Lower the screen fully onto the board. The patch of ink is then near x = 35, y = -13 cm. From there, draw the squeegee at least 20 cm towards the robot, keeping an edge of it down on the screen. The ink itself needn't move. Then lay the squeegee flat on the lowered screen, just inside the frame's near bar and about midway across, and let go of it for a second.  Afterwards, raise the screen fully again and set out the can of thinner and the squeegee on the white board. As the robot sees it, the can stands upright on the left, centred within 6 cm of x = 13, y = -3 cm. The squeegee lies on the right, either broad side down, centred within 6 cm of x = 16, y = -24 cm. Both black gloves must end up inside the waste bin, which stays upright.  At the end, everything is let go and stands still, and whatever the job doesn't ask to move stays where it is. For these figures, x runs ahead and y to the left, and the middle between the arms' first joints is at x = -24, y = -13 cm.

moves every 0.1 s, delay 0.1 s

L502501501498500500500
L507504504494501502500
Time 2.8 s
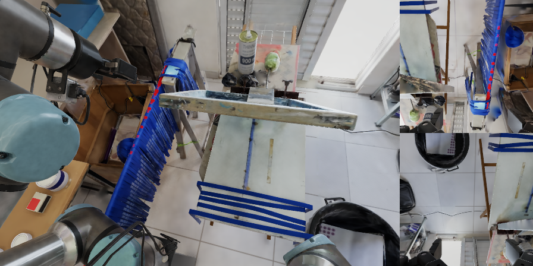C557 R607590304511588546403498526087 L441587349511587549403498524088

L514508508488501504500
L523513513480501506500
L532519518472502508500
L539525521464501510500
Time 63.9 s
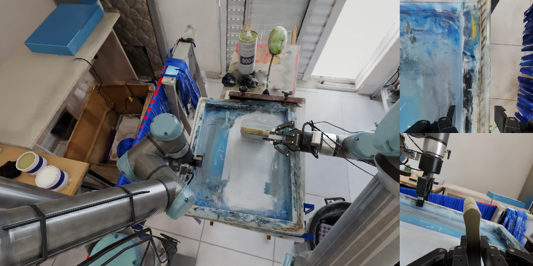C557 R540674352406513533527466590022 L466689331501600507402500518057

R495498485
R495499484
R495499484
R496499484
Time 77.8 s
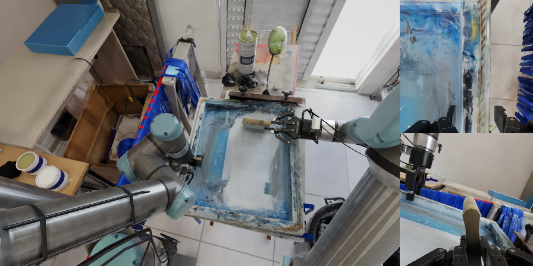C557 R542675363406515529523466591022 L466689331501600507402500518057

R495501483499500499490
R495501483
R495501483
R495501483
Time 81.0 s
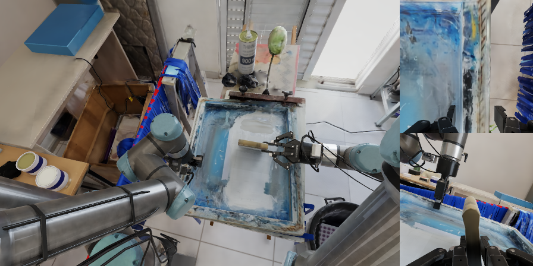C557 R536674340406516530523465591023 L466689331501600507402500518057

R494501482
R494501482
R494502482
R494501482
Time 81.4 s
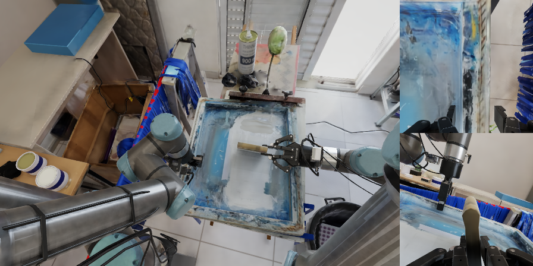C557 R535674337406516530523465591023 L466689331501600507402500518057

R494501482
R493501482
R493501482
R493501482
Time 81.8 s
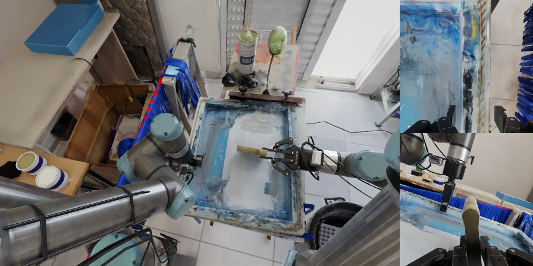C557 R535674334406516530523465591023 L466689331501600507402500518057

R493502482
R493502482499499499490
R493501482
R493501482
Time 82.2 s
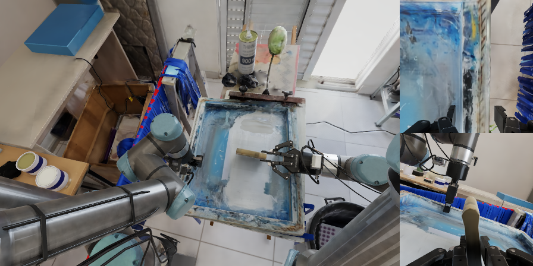C557 R534675331406516530523465591023 L466689331501600507402500518057

R493501482
R494501482
R494501483
R494501482
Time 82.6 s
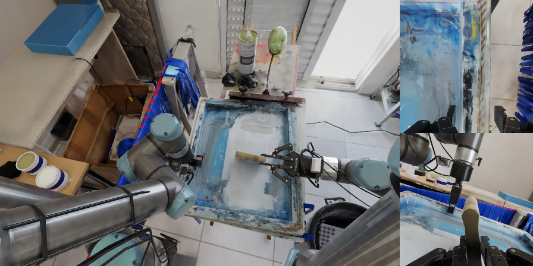C557 R533675328406517529522465591024 L466689331501600507402500518057

R494501483
R493501482
R493501482
R493501482
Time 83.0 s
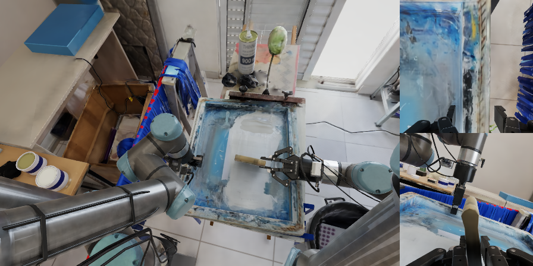C557 R532675325406517530522465591024 L466689331501600507402500518057

R494501485
R494501486
R494501486
R494501486
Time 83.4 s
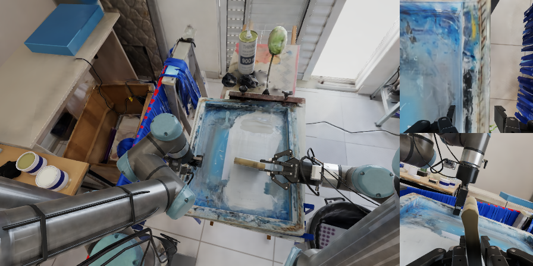C557 R532675323406517530522465591024 L466689331501600507402500518057

R494501487
R495501487
R495501487
R495501488
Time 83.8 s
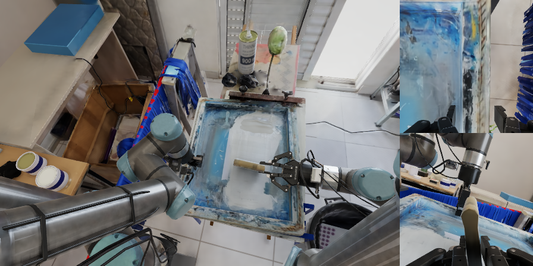C557 R531675321406517530522465591024 L466689331501600507402500518057

R495501488
R495501489
R495501489
R495501489
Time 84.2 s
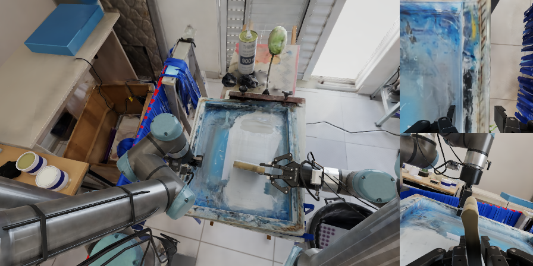C557 R531675320406517530522465591024 L466689331501600507402500518057

R495501490
R495501490
R495501490
R495501490
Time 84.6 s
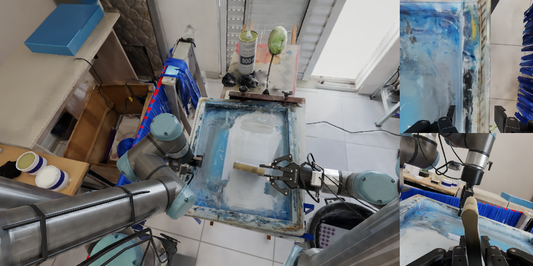C557 R531675319406517530522465591024 L466689331501600507402500518057

R495501490
R495501490
R495501490
R495501490
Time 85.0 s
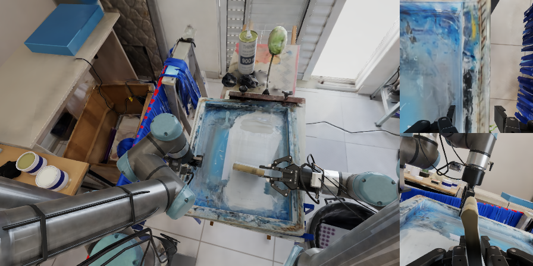C557 R530675318406517530522465591024 L466689331501600507402500518057

R496501491
R496501492
R496501493
R496501493
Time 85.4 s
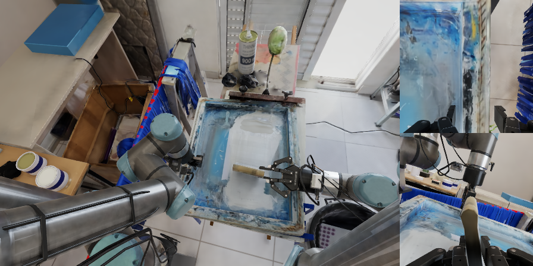C557 R530675317406517530522465591024 L466689331501600507402500518057

R496501494
R496501494
R496501494
R496501494
R496501494
R496501494
R496501494
R496501494
R496501494
R496501494
R496501492
R496501491
R495501488
R494500486
R494500487
R494500486
R494499487
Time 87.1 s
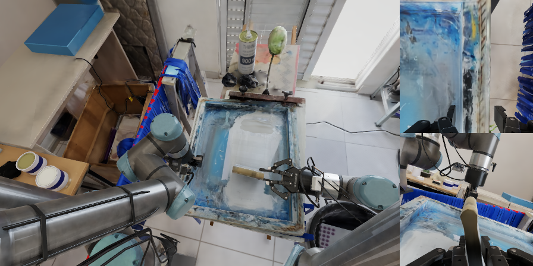C557 R530675315406517530522465591025 L466689331501600507402500518057

R494499487
R494495487
R494491486
R494487486
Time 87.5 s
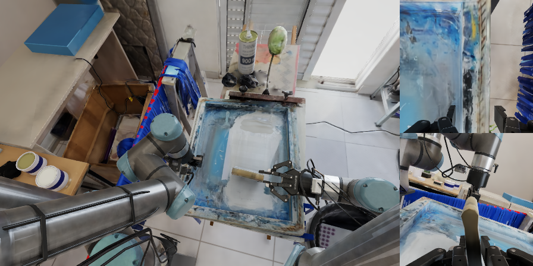C557 R529674312406517529522465591022 L466689331501600507402500518057

R495485486499500500477
R496488489499500500478
R496491492499500500478
R497495494499500500478
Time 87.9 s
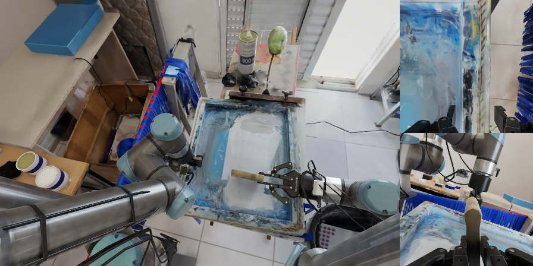C557 R528671310406518529522465591022 L466689331501600507402500518057

R497498495
R497499496
R497500496
R498500497
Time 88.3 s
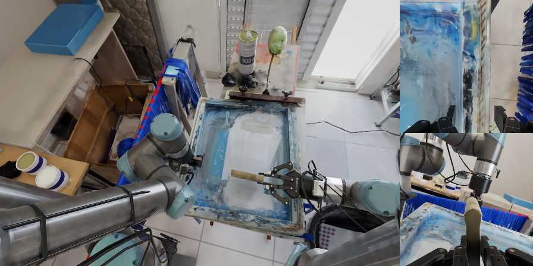C557 R528670310406518529522466591022 L466689331501600507402500518057

R498500498
hold
hold
hold
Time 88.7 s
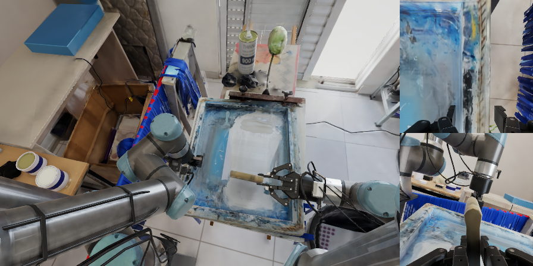C557 R528670309406518529522466592022 L466689331501600507402500518057

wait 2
R500499501496502500490
R498497501491503500490
R496495501484506500490
R494494501478507500490
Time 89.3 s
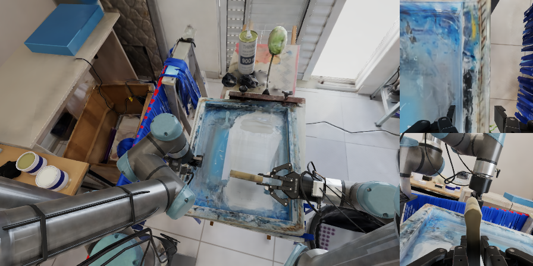C557 R527670309407520530524472593022 L466689331501600507402500518057

R493493501474509501490
R492492501471510501490
R492492501470510501490
R491492500469510500490
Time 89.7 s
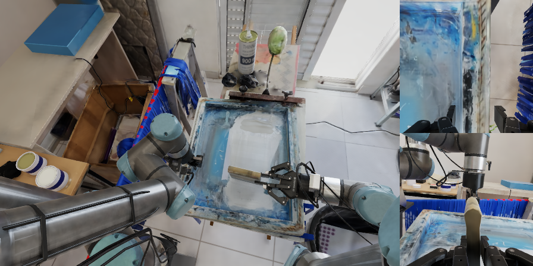C557 R525668310409527531531495595022 L466689331501600507402500518057

R491493500469510500490
R491494500468511500490
R491495500468511500490
R492495500468511500490
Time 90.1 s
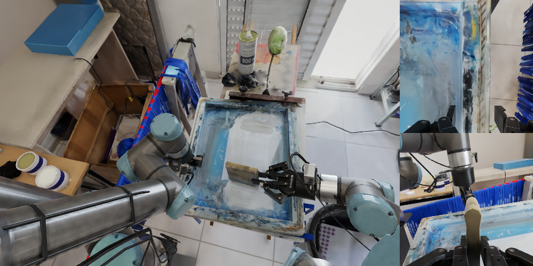C557 R523666310411534531538516591022 L466689331501600507402500518057

R492496500468511500490
R492497500468511500490
R491499500468510500490
R491500500469510500490
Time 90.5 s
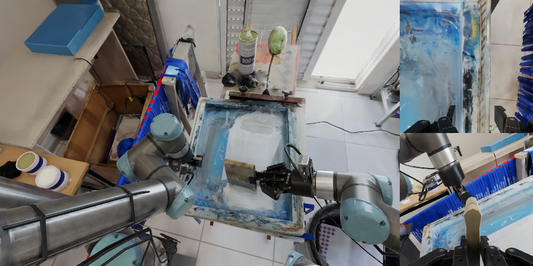C557 R521666309414543528546542578022 L466689331501600507402500518057

R492501501469510500490
R493501503469510499490
R493502503469511499490
R493503503469511499490
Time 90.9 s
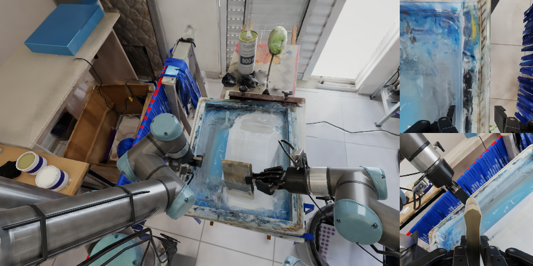C557 R519666309416550523552561560022 L466689331501600507402500518057

R493505502469511500490
R493506502469511500490
R493507502469510500490
R493507502469510500490
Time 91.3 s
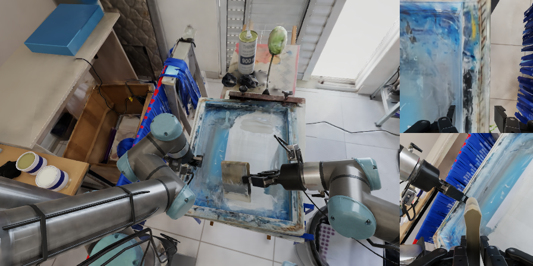C557 R517668309418554517556572540022 L466689331501600507402500518057

R493507502469510500490
R493507502469510499490
R493507502469510499490
R493507502469510499490
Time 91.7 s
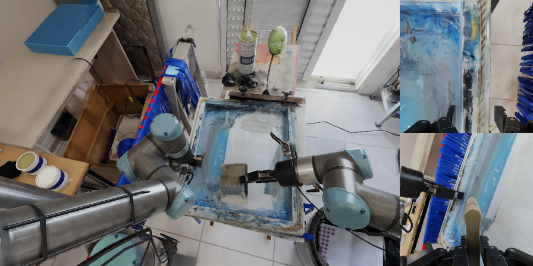C557 R515670309419558509559580515022 L466689331501600507402500518057

R494507502472509500490
R494507502476508500490
R496508501482506500490
R497509500488504500490
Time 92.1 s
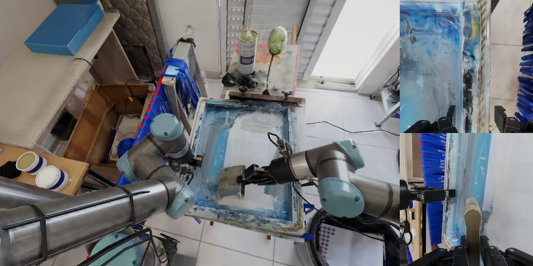C557 R513672308419559501559580492022 L466689331501600507402500518057

R498510499493503499490
R499510499496502499490
R499507500498501499514
R497505499
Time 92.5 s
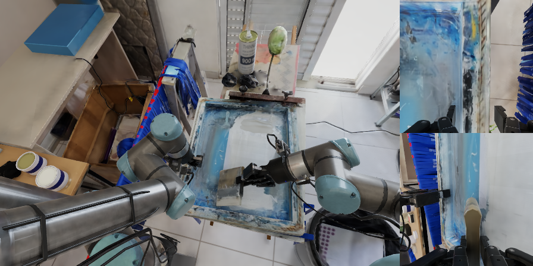C557 R513674309420560500559579486022 L466689331501600507402500518057

R497504499499500498527
R498504499499500496527
R501509499498500491528
R505514499497500486515
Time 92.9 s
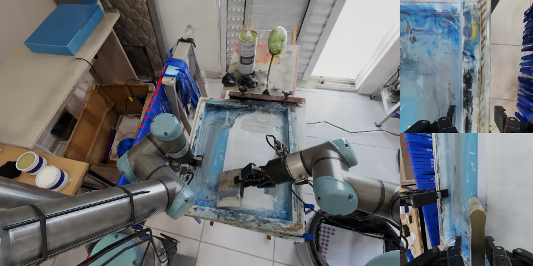C557 R512675308421561499561578485044 L466689331501600507402500518057

R507518498497500482506
R508521499496500480505
R509522499496500479500
R508522500496500479500
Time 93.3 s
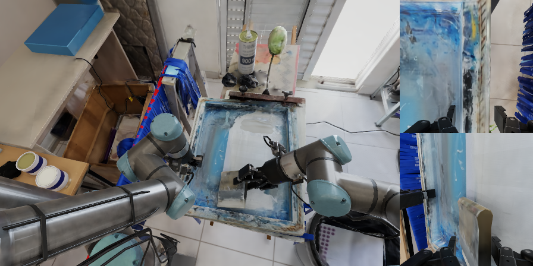C557 R513680307433574496573566483051 L466689331501600507402500518057

R507517502498500483500
R509513502498500486500
R511510502499500489500
R512507502499500492500
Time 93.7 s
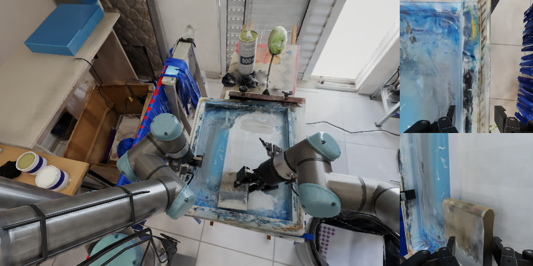C557 R515684307442582494581556481053 L466689331501600507402500518057

R512499502500500494534
R512491502500500496534
R511484501500500498534
R511480501501500499534
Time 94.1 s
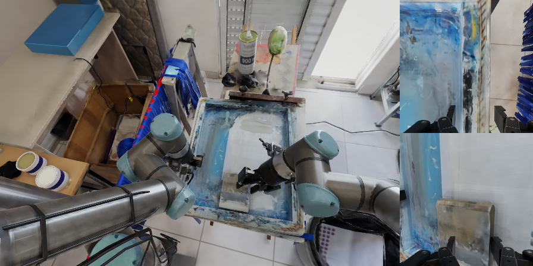C557 R518683306445584494583553481073 L466689331501600507402500518057

R511477501501500499522
R509480502501500500507
R507485502
R505490503
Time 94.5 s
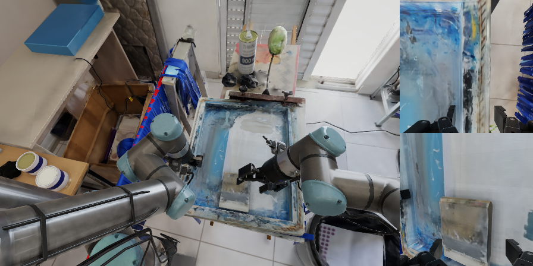C557 R519679306445584494583553481087 L466689331501600507402500518057

R504494503
R503496503
R502497503
R501497503
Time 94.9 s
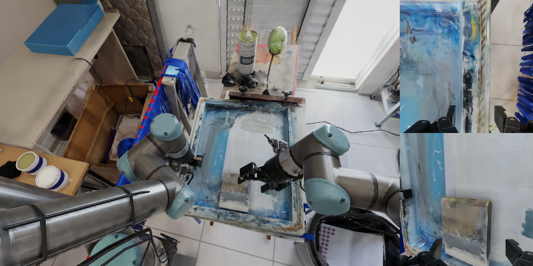C557 R520678306445584494583553481087 L466689331501600507402500518057

R501498503
hold
hold
hold
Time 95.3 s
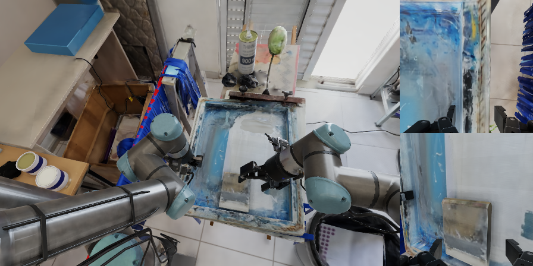C557 R520677307445584495583553482087 L466689331501600507402500518057

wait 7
R500500503
R503496517502498499500
R507492537505495498500
R513486564508492496500
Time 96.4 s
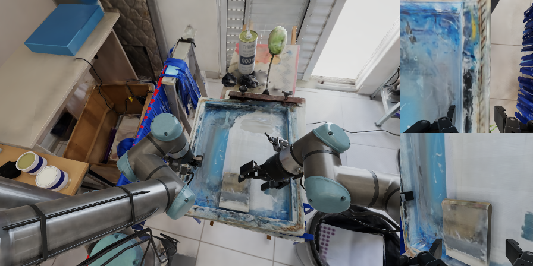C557 R521677309446584495583553482087 L466689331501600507402500518057

R516482589512489495500
R518479611514486494500
R518479628517484493500
R514484603514487494500
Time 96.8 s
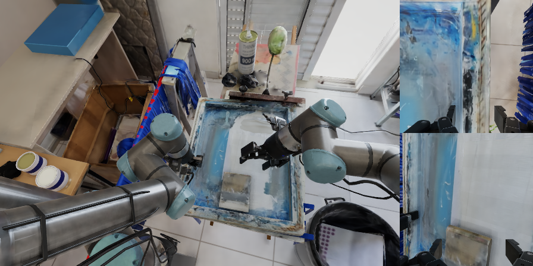C557 R524673330450586498586550496087 L466689331501600507402500518057

R512485611515485493500
R509487618516484493500
R507488630517483492500
R504492604514486494500
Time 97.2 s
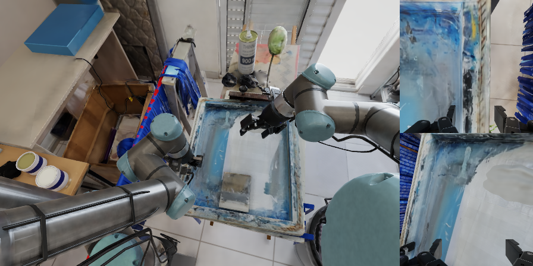C557 R527670358454589503588545513087 L466689331501600507402500518057

R501494606514486494500
R498497602514486494500
R496499603514486493500
R495500597513487493500
